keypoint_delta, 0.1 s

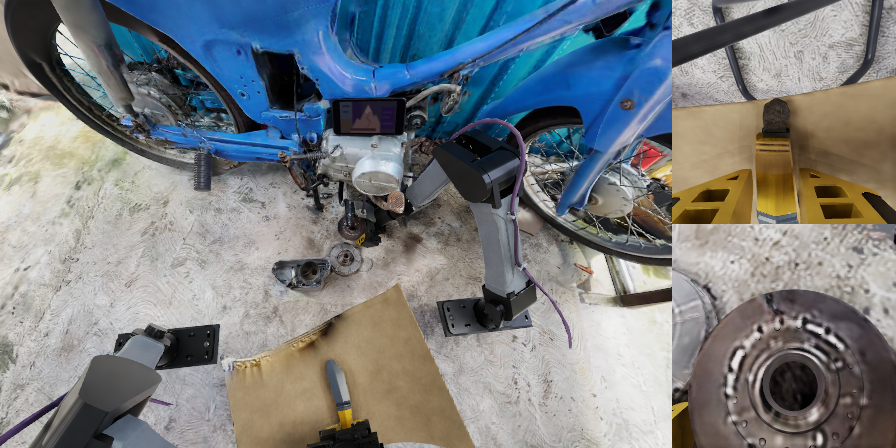R 108 786 353, -66 75 -8, -7 4 100, 91. L 44 527 -122, 8 97 21, -97 13 -19, 19. Camera 810, 4 91 42, 100 -5 0

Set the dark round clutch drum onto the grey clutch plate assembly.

R498490505492499544497492464 L502504501518497500481502494
